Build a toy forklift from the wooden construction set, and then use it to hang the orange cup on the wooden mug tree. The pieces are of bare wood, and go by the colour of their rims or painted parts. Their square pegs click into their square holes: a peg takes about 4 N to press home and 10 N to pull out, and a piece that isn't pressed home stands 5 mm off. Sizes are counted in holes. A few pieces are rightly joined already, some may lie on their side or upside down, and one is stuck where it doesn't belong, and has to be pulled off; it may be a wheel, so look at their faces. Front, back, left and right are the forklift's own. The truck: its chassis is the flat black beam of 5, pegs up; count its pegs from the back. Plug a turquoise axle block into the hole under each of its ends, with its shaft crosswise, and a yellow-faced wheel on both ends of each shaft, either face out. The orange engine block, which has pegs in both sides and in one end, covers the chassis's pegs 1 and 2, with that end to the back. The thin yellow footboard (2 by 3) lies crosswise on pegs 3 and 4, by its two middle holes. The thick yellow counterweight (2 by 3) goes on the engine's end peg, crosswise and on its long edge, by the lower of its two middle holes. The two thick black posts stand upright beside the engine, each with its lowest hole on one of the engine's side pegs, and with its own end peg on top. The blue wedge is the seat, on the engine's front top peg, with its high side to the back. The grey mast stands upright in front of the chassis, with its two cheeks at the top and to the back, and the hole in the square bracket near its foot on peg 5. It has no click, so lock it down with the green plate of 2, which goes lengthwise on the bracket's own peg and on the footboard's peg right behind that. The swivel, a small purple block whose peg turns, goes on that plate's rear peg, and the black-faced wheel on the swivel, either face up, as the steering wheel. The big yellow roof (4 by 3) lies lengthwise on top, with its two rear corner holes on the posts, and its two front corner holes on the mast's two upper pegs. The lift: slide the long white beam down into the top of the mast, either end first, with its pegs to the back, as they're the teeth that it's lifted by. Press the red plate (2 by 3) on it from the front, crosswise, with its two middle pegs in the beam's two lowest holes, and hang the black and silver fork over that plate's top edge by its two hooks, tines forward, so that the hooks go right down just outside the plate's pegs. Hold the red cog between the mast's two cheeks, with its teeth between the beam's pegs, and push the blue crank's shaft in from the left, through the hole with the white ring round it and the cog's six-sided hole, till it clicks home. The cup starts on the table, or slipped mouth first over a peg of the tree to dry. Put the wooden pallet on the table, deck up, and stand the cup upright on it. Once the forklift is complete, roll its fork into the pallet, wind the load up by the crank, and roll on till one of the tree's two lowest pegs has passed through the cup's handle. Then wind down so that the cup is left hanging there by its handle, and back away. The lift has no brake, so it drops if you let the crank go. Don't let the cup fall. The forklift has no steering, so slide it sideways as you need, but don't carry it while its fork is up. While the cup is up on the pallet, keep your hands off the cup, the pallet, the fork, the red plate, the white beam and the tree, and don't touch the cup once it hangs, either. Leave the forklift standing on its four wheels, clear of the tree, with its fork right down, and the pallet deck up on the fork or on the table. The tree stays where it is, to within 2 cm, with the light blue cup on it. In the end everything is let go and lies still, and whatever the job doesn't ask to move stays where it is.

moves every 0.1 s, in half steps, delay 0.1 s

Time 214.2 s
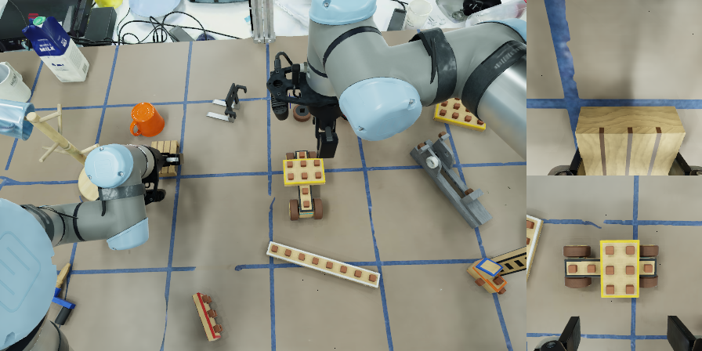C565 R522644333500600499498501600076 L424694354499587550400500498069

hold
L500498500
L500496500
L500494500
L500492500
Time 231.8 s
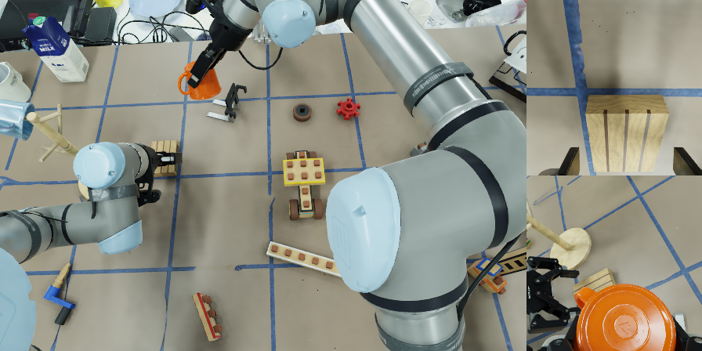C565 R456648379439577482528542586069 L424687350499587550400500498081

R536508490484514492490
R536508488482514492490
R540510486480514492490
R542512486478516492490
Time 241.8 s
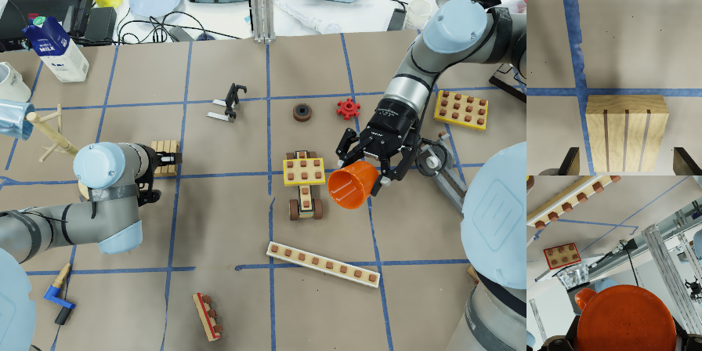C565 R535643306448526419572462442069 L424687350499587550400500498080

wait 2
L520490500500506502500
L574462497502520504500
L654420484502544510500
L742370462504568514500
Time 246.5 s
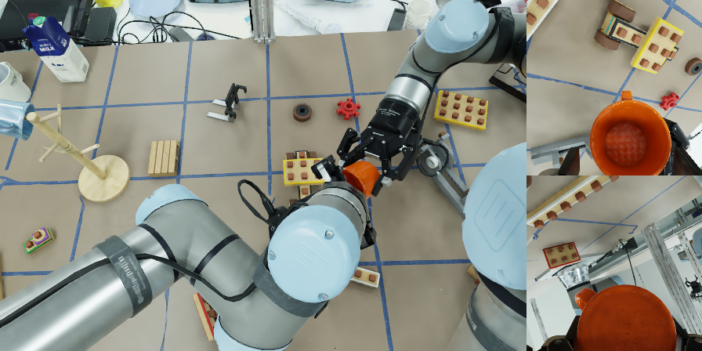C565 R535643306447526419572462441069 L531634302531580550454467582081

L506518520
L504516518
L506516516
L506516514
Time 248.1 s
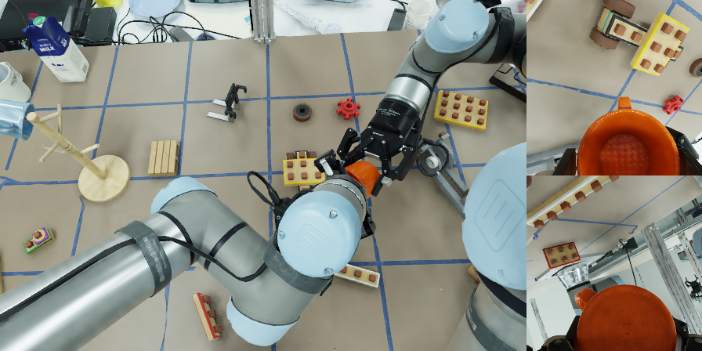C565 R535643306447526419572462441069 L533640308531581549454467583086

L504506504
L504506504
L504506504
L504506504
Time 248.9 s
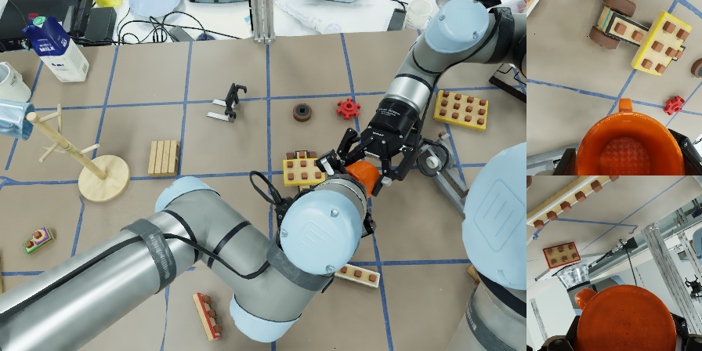C565 R535643306447526419572462441069 L534642308531581549454467583086

hold
hold
L500498500500500500460
L500498500500500500460
L500500500500500500460
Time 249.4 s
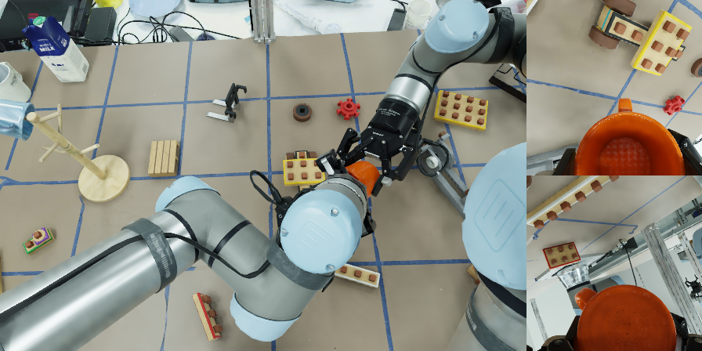C565 R535643306447526419572462441069 L534642309531581549455467583086

hold
L500500500500500500460
L500500500500500500460
L500500500500500500460
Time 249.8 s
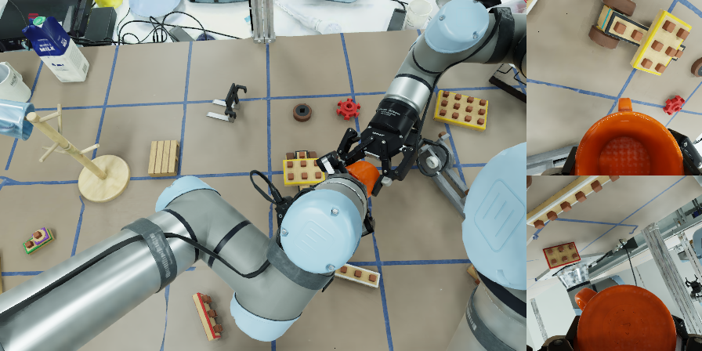C565 R535643306447526419572462441069 L534642309531581549455467583077

L500500500500500500460
hold
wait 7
R500500500500500500517
R500500500500500500517
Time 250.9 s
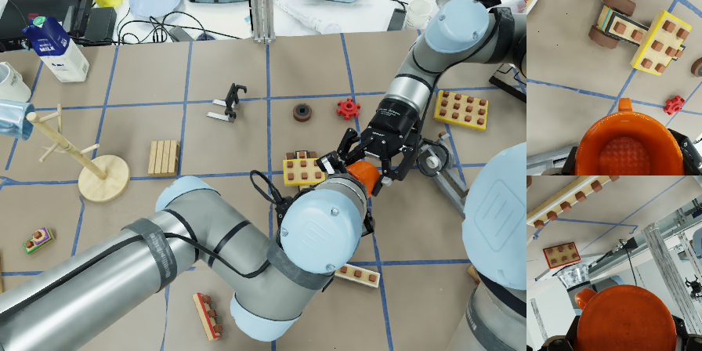C565 R535643306447526419572462441069 L534642309531581549455467583077

R500500500500500500517
R500500500500500500517
R500500500500500500517
hold
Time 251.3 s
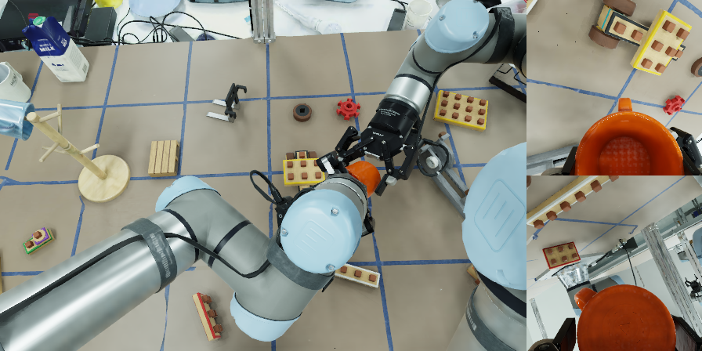C565 R535643306447526419572462441084 L534642309531581549455467583077

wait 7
R504498508
R510496516
R514492522
R516492526
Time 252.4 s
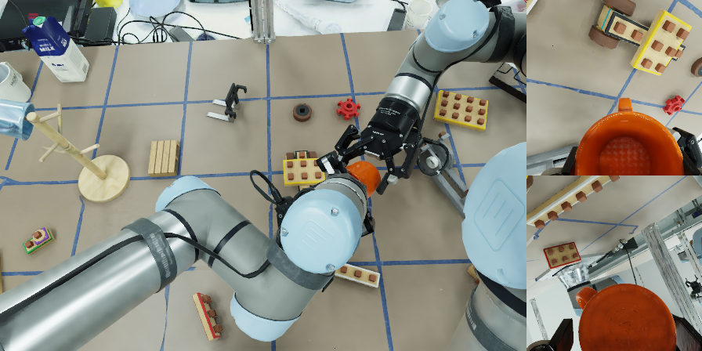C565 R536643306447526419572462441086 L534642309531581549455467583077

R518492526
R516492524
R514494520
R514494518
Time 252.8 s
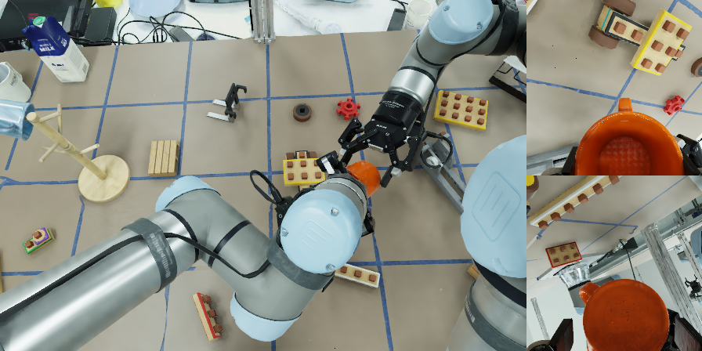C565 R538642309447526419572462441086 L534642309531581549455467583077

R512496516
R512496516
R510496514
R510496514
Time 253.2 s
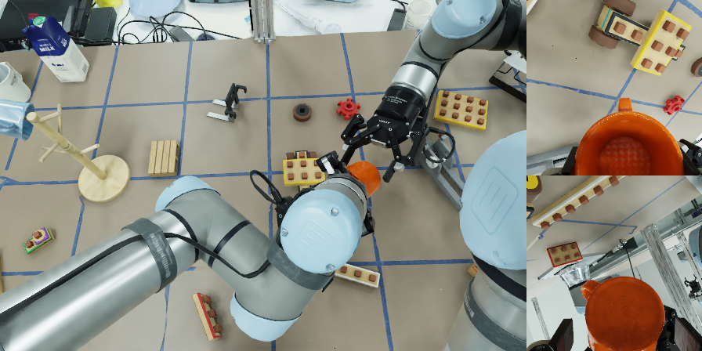C565 R539641311447526419572462441086 L534642309531581549455467583077

R510496512
R510496512
R508498510
R508498510
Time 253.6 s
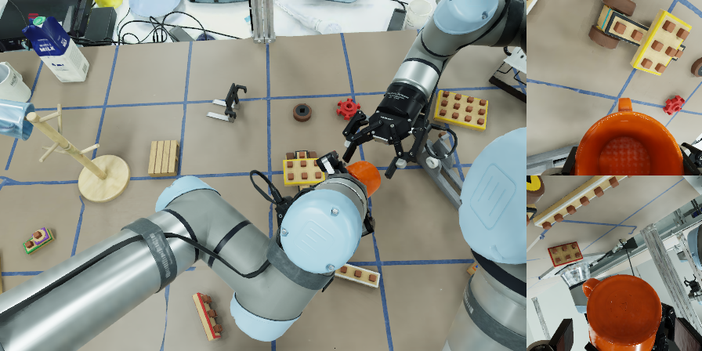C565 R540640313447526419572462441086 L534642309531581549455467583077

R506498508
R506498508
R506498508
R506498508
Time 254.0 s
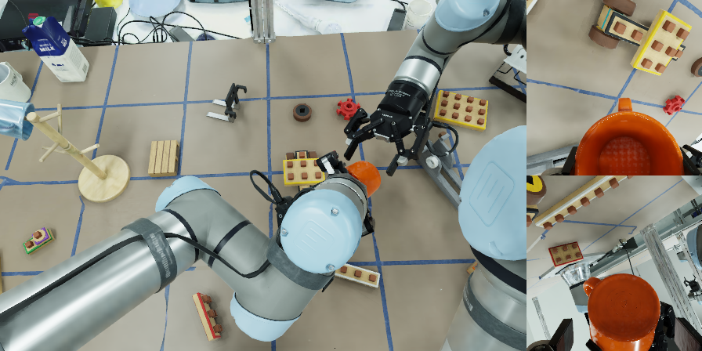C565 R541640314447526419572462441086 L534642309531581549455467583077

R506498508
R506498506
R506498506
R506498506
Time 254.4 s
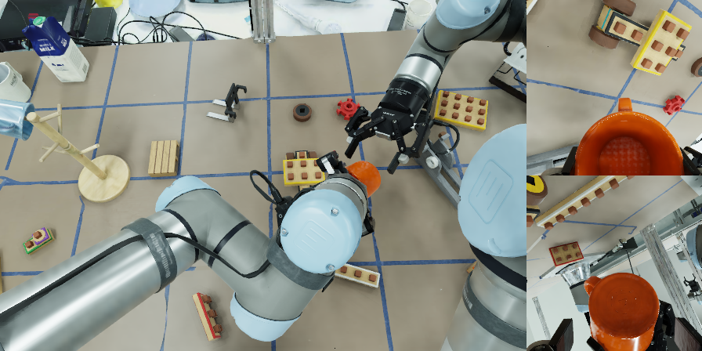C565 R541640315447526419572462441086 L534642309531581549455467583077

R506498506
R506498506
R506500506
R504500504
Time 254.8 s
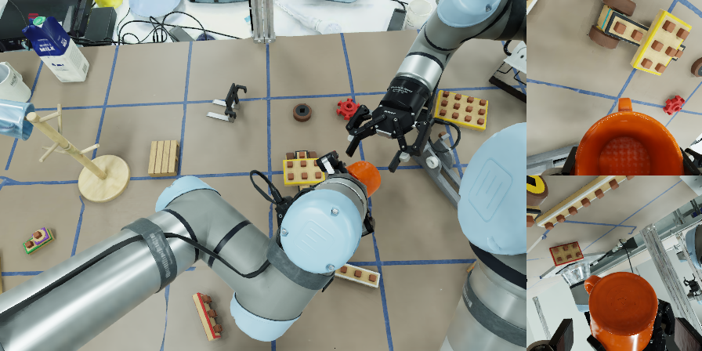C565 R542640315447526419572462441086 L534642309531581549455467583077

hold
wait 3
L490460484
L482422470
L472382456
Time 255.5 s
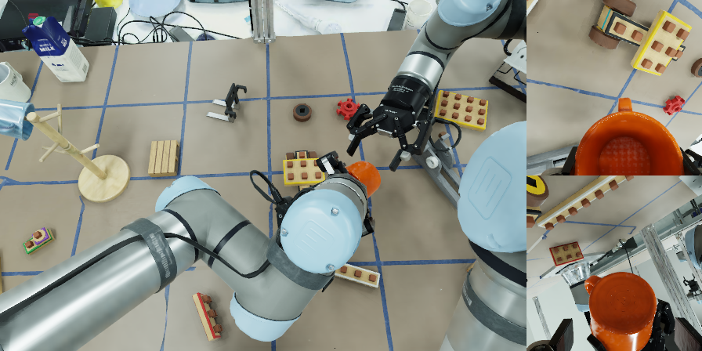C565 R542640316447526419572462441086 L534641308531581549455467583077

L467356446
L474382454
L482416466
L490450480
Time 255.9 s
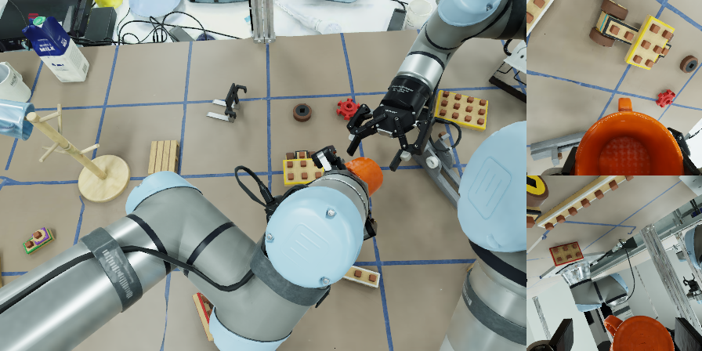C565 R542640316447526419572462441086 L530627303531581549455467583077

L496474490
L498488496
hold
L502504502
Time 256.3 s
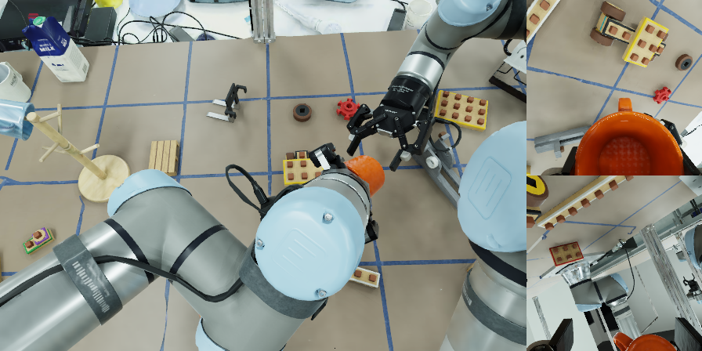C565 R542640316447526419572462441086 L529621301531581549455467583077

L502508504
L502508504
L502508504
L502510502
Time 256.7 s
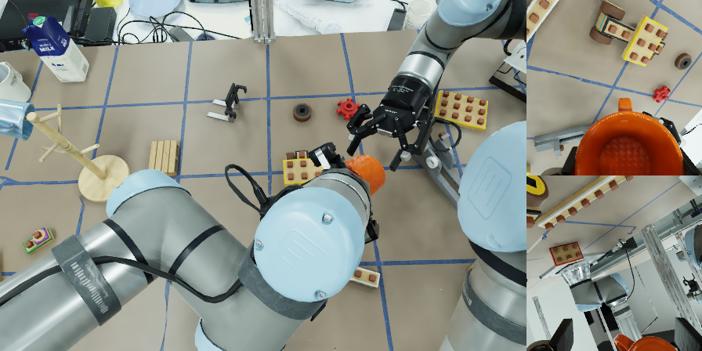C565 R542640316447526419572462441086 L529621301531581550454467583077

L500508502
L500504500
hold
hold
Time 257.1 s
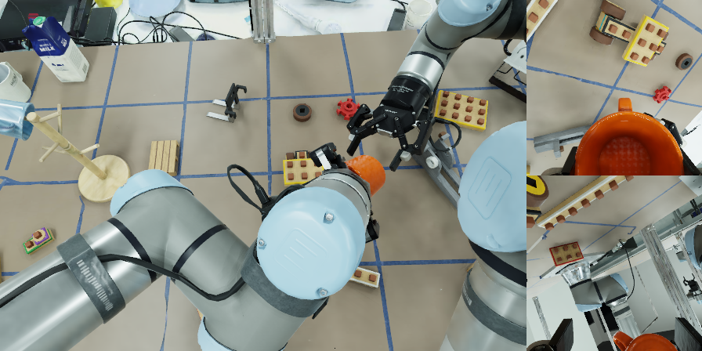C565 R542640316447526419572462441086 L530622301531581550454467583077

hold
L494504506498498500490
L480518530492492504490
L459540564484482508490
L429568605474470514490
L393592643462456520490
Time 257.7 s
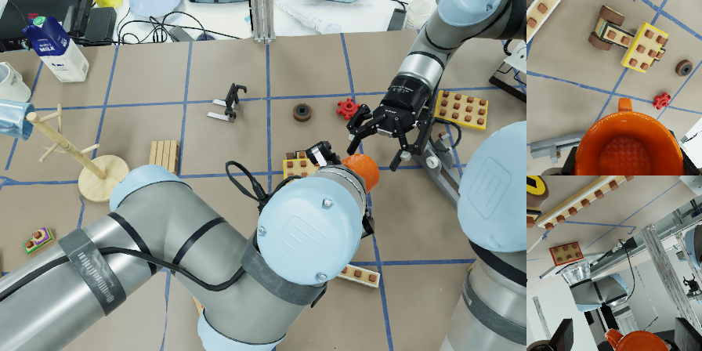C565 R542640316447526419572462441086 L527625304528583548453469582077

L354616672452444524490
L375596639460454520490
L343608646452446522490
L312618648446440523490
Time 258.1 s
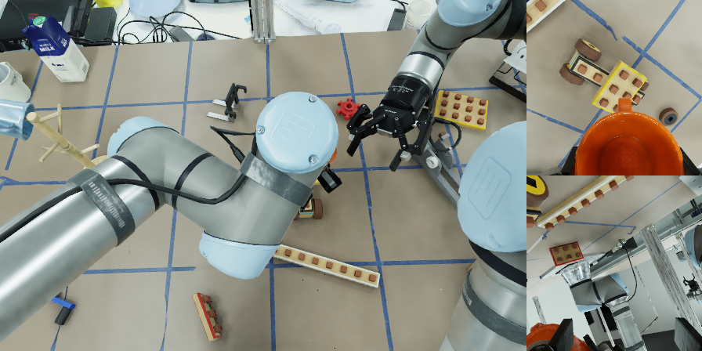C565 R542640316447526419572462441086 L513637322512592537440477576077

L343594618456450518490
L307606620448442519490
L275614612442434519490
L315590586452446514490
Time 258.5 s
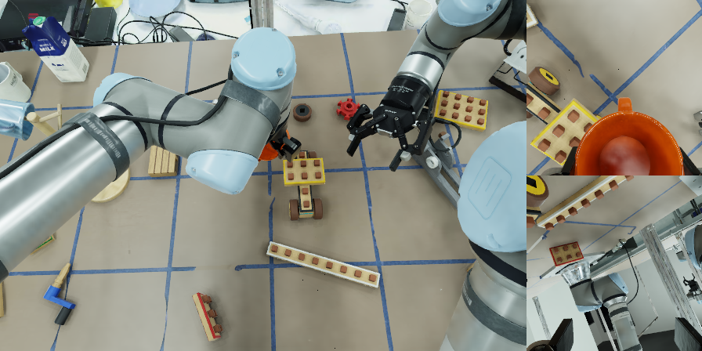C565 R542640316447526419572462441086 L492650338497598518425486565077

L285598580446440517490
L267596566440436515490
L312576548452448512490
L294576538448444511490
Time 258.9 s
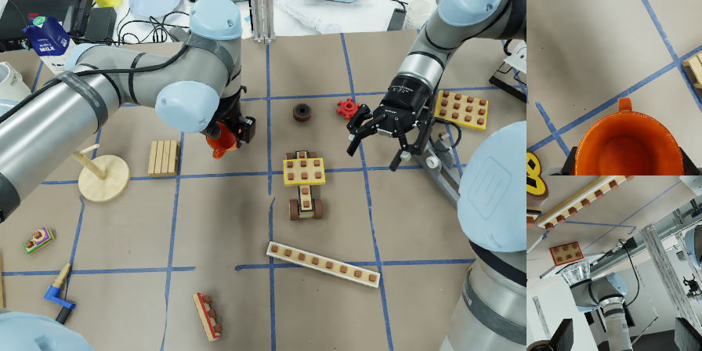C565 R542640316447526419572462441086 L467662348489599493412493546077

L292570524446442511490
L286568514446442509490
L296560504448444509490
L326548498454452506490
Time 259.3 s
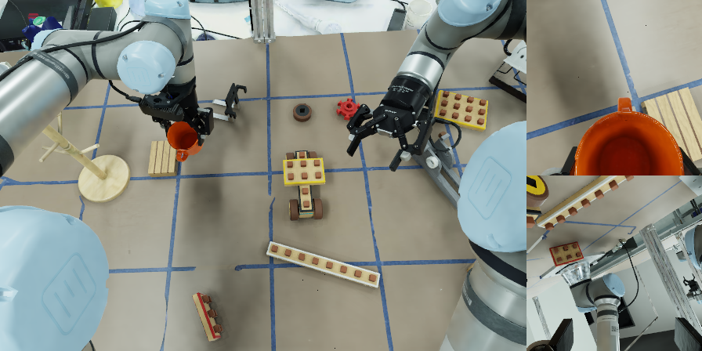C565 R542640316447526419572462441086 L442671351489594468403497525077

L370534495466464504490
L416522495478476502490
L452512498488486502490
L474506500494492500490
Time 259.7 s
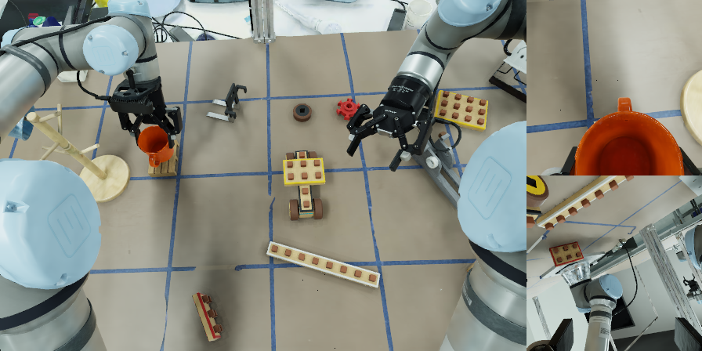C565 R542640316447526419572462441086 L425676351493588452400498509077

L488502502
L494500502
hold
hold
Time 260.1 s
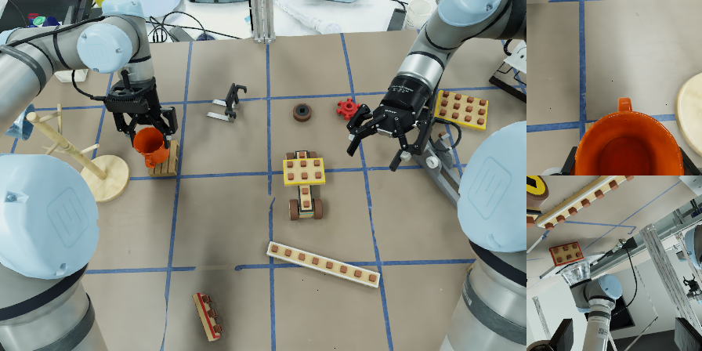C565 R542640316447526419572462441086 L422677350495587450400498507077

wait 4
L500502500
L500504500
L502506500
L502508498
L502510498
L502510498
L502510498500502500490
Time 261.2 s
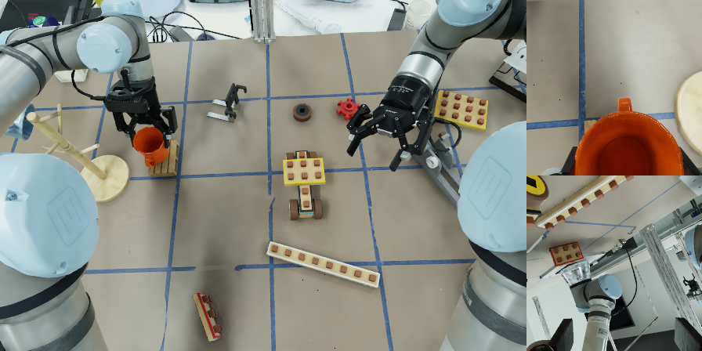C565 R542640316447526419572462441086 L422677351495587451400498507077

L502510498
L502510496
L502510496
L502510496
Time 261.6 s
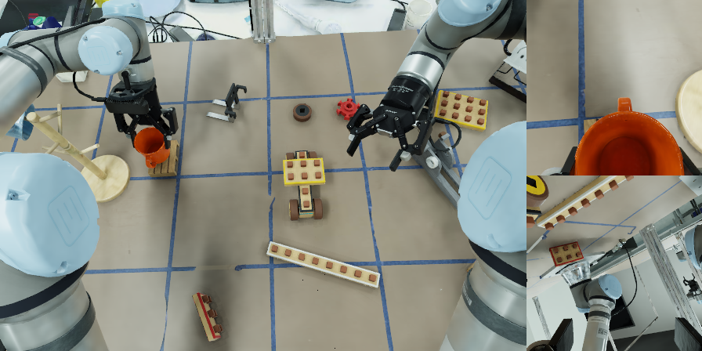C565 R542640316447526419572462441086 L422678351495587451400498507077

L502508498
L502508498
L502508498
L502508498
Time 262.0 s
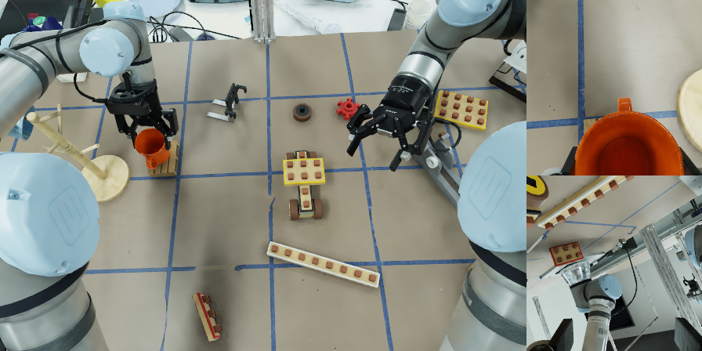C565 R542640316447526419572462441086 L422679351495587451400498507077

L500510496
L500510496
L500510496
L500510498
